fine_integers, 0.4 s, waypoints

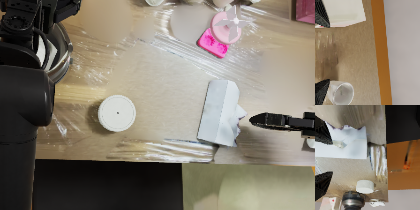R 178 -265 84, 14 79 -60, 10 59 80, 54. L 477 225 166, 79 -14 -59, -17 -99 1, 95. Camera 154 202 851, 8 -28 -96, -3 -96 28
17832,-26535,8427,2395,27326,13594,5449,47671,22475,16650,27258,-2215,13734,9460

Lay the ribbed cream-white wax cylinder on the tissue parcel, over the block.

17720,-27142,11783,2594,29611,8413,9440,47671,22475,16650,27258,-2215,13734,9460
